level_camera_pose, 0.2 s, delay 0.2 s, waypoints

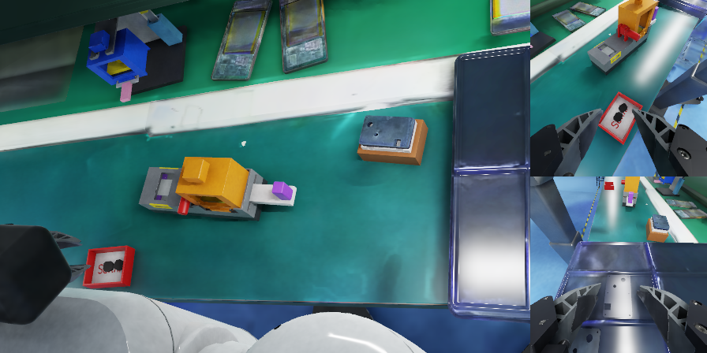R 12 754 248, -68 71 15, 17 -5 98, 60. L -707 737 293, 51 81 29, 49 0 -87, 45. Camera 817, -41 82 41, 89 45 0
R503688312432571515517495598060 L323684323551581529549500413045

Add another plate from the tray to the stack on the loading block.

R503691312432572515517495598061 L323684323552581529549500413046
